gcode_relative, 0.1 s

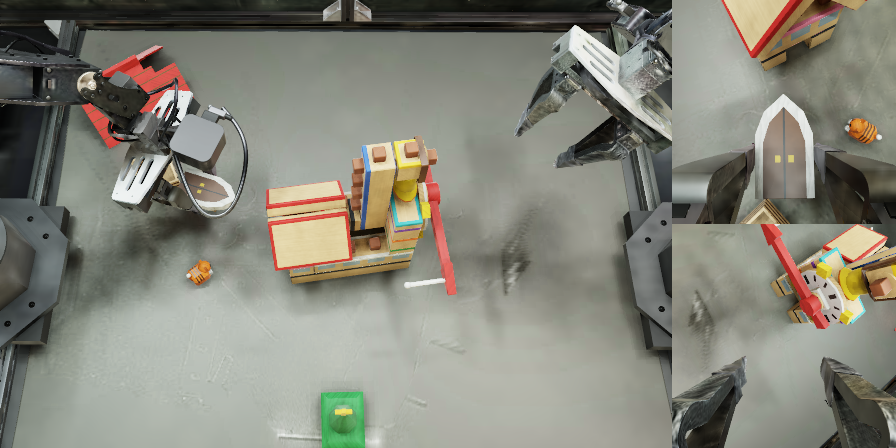R 82 -207 226, -9 52 -85, 39 80 45, 53. L 94 186 84, -13 -43 -89, -95 33 -2, 43. Camera -267 12 839, 38 0 -92, 1 -100 0

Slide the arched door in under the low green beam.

T1 G91 G1 X1.2 Y1.1 Z0.4 A0.3 B0.3 C-0.8 S54.3
T2 G91 G1 X6.1 Y-1.9 Z0.4 A0.1 B0.0 C0.6 S0.0
